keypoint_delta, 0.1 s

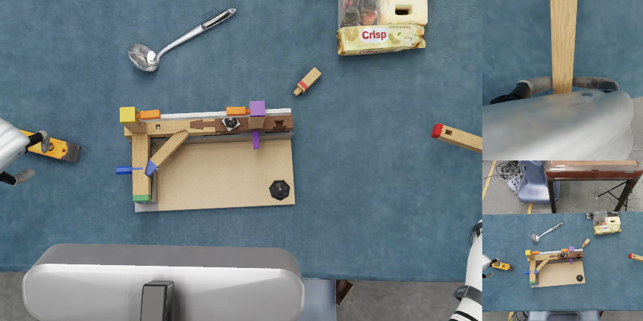R 538 1062 190, 1 100 -3, 32 3 95, 26, tips 4 98 118, -9 122 146, -17 78 93, -35 75 87, -51 83 81. L -369 909 141, 41 90 -11, 51 -13 85, 36, tips -1 88 123, 19 120 151, 18 81 75, 34 84 74, 51 87 68. Camera 1136, 0 99 15, 100 0 0

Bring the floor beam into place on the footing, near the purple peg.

R484475512516501527496499478t500500500m500500500r500500500l500500500 L506497501509496501508494487t500500500i500500500m500500500r500500500l500500500
